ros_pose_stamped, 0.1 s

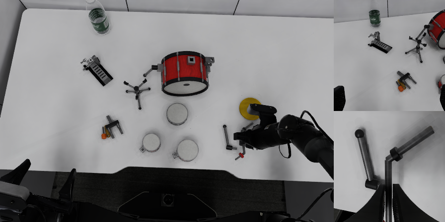R 241 -216 53, 0 28 -96, 0 -96 -28, 6. L 111 280 262, 86 -12 -50, -14 -99 -1, 99. Camera 100 16 864, 27 2 -96, 6 -100 0
right_pose: {position: {x: 0.2409, y: -0.2160, z: 0.0530}, orientation: {x: -0.990, y: -0.002, z: 0.000, w: 0.140}}
right_gripper: {position: 0.0064}
left_pose: {position: {x: 0.1114, y: 0.2799, z: 0.2622}, orientation: {x: 0.865, y: -0.064, z: 0.497, w: 0.032}}
left_gripper: {position: 0.0992}

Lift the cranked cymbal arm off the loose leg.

right_pose: {position: {x: 0.2381, y: -0.2453, z: 0.0590}, orientation: {x: -0.981, y: -0.016, z: -0.037, w: 0.192}}
right_gripper: {position: 0.0000}
left_pose: {position: {x: 0.1114, y: 0.2799, z: 0.2623}, orientation: {x: 0.865, y: -0.064, z: 0.497, w: 0.032}}
